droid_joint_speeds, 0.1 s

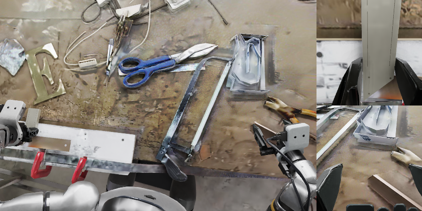R joints -13 -51 -31 -18 20 71 57, 300 -271 112, 72 34 -61, 40 -92 -5, 82. L joints -59 127 -88 -1 -89 46 -27, 122 397 31, 21 2 -98, 14 -99 1, 35. Camera 152 4 802, 18 5 -98, 25 -97 0

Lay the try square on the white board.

[0.00, 0.00, 0.00, 0.00, 0.00, 0.00, 0.00, 0.00, 0.00, -0.02, 0.01, 0.04, -0.01, 0.00, -0.02, 1.00]
